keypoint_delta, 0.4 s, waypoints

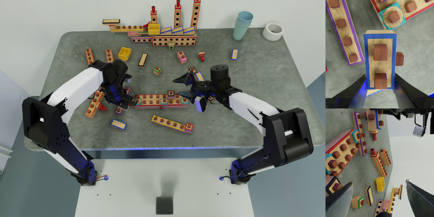R 51 655 457, -90 34 28, -29 -93 20, 65. L -185 725 407, 7 100 0, 89 -6 -46, 31. Camera 823, -1 88 48, 100 1 0

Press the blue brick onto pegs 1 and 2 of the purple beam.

R501501500502505496498498500 L477516511456504519508497482
